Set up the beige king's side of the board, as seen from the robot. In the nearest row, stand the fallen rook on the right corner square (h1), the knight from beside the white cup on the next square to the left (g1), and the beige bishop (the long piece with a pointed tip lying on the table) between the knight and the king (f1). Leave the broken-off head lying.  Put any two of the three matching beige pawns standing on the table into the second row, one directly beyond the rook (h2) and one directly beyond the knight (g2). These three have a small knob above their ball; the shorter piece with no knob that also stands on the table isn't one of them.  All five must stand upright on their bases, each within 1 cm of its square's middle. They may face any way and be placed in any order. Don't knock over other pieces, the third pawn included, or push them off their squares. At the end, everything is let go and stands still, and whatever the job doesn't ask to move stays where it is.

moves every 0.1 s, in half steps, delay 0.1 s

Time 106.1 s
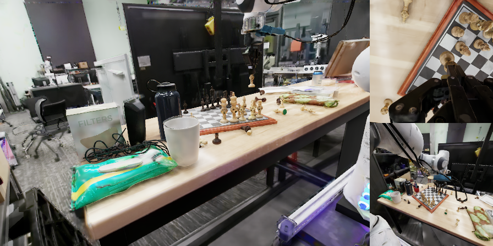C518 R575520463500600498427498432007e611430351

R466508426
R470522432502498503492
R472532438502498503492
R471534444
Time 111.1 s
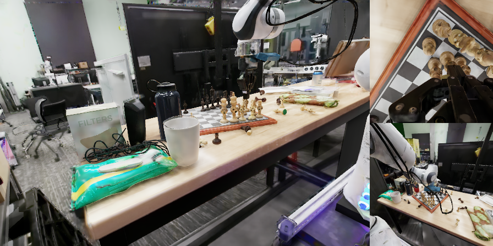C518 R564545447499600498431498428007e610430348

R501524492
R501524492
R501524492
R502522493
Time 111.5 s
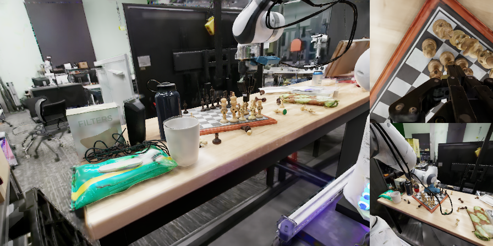C518 R564548447499600499431498428007e610430349

R502520493
R502514493
R502510493
R502506493
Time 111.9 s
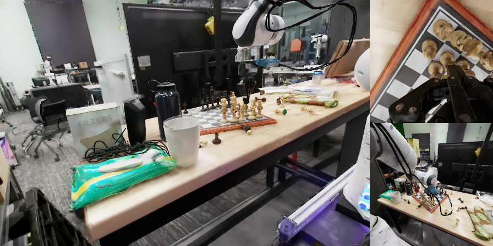C518 R564550447499600498431498428007e609430350

R502504493
R501504492
R501502492
R501502492
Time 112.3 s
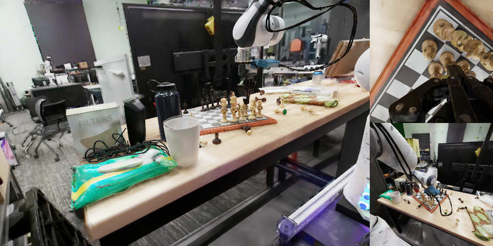C518 R564550447499600499431498428007e609430350

R502502493
R502502493
R502502493
R502502493
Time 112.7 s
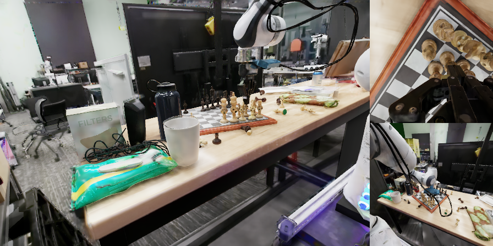C518 R564550447498600500431499428007e609430349

R502502496
R502502496
hold
hold
R502502499
R501500502
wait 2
R500500503499500498521
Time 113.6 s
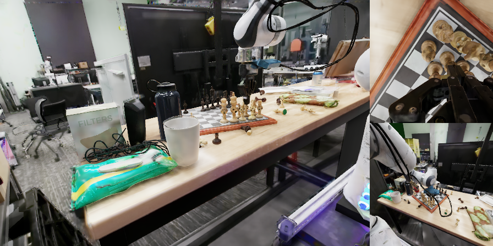C518 R565550446498600500431499428007e609430349

R500500503499500498521
R500500503499500498521
R498498507500500500511
R497494510
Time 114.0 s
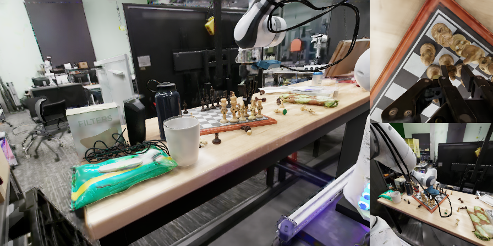C518 R565551445499600499431499428028e609430349

R495492511
R495492511
R497492510
R498494507
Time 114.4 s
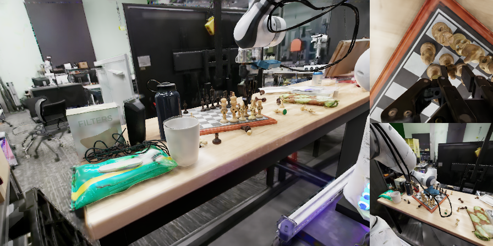C518 R565551446499600500431499428029e609430349

R499498506
hold
hold
R502494499
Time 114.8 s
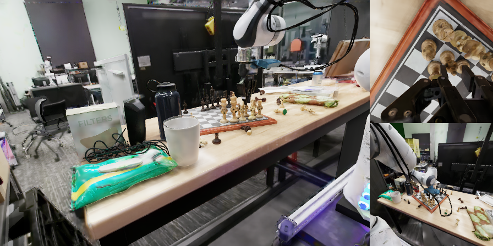C518 R564550447498600500431499428029e609430349

R502484499
R502468499
R502456499
R503440498
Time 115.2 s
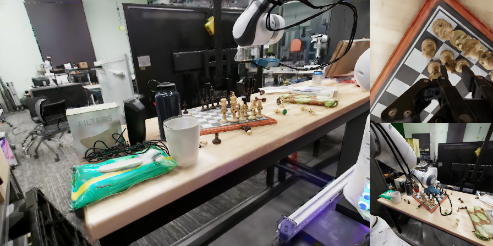C518 R564548447499600499431498428029e609430349

R505428496
R506412495
R505402494
R507390492
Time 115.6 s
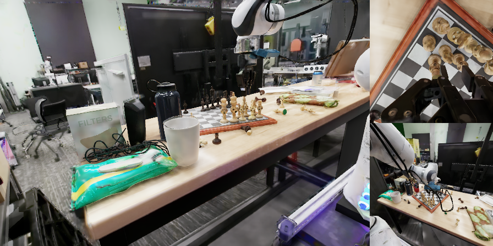C518 R564539448499600499431498428029e611430346

R507382492
R505412494
R506448495
R506480495
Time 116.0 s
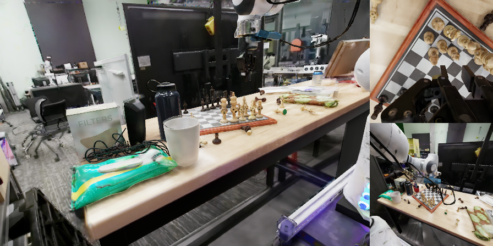C518 R564524447499600499431499428029e613430341

R506498495
R506500495
R505500496
R504500495
R502500496
R502500496
R502500496
R502500496
R502500496
R502500496
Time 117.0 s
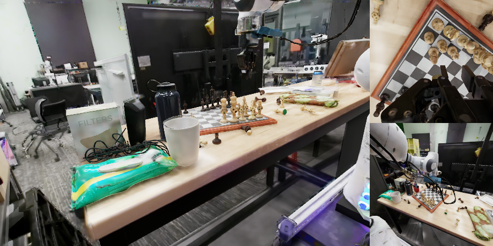C518 R565523447499600499431499428029e613430340

hold
hold
hold
hold
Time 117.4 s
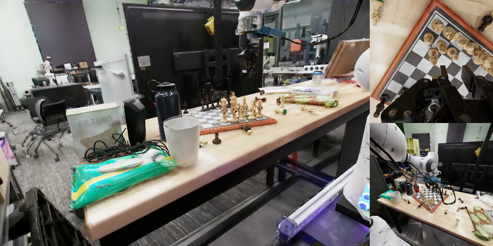C518 R565522447499600500431499428029e613430339

hold
hold
hold
hold
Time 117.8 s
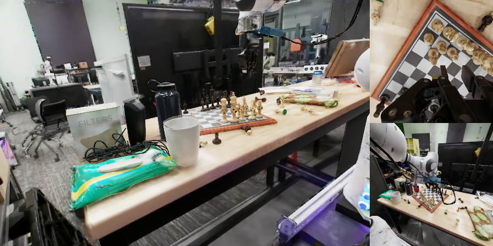C518 R565522446499600500431499428029e613430339

hold
hold
hold
hold
